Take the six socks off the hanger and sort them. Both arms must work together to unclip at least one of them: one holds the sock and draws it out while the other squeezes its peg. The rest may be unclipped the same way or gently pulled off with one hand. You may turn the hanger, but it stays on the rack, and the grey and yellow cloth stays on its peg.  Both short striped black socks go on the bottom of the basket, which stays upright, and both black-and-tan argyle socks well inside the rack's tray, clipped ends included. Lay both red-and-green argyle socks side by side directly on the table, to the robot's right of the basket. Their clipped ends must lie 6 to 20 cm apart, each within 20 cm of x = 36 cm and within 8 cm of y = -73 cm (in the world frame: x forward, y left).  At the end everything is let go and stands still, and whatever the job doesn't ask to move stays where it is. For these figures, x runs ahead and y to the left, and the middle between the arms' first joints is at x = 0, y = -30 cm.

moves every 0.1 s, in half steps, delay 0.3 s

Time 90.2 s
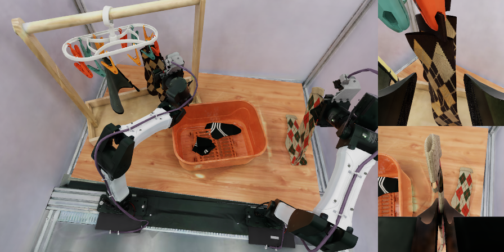C561 R615655354496549587600501504005 L476657405450491586586506551062

R522604496472502500496 L479488534506500494479
R522604496470504498496 L482490531504500496490
R522604494470504498496 L490490521504502496493
R522604494470506498496 L493486515504502494500
R520606494470504498496 L493484511506500494477
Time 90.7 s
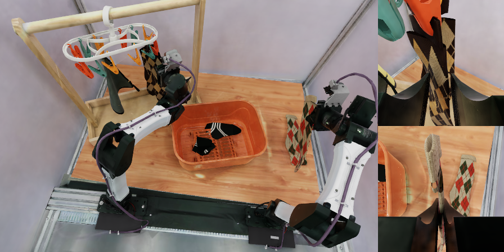C561 R617670355494561579600502506005 L474657409450491586586506551024

R518604499470504496496 L493484509506500494477
R514604505468502496496 L491482509506498494487
R509602509465502495496 L491484509506498494500
R507602514463502495496 L491484509506498494500
R505600514461502495496 L490484507506498494500
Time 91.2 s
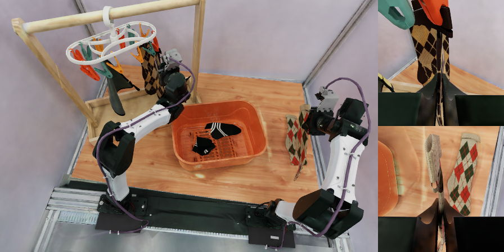C561 R620685355495572569600503504005 L475657410451491587587506549004

R505596516461504495496 L496502500506498494497
R507586517461504495496 L500520494506498494497
R508574521463504493496 L505538488506498494497
R508566523465506493496 L505556484504498494497
R504566520463506493496 L517562485498498494497
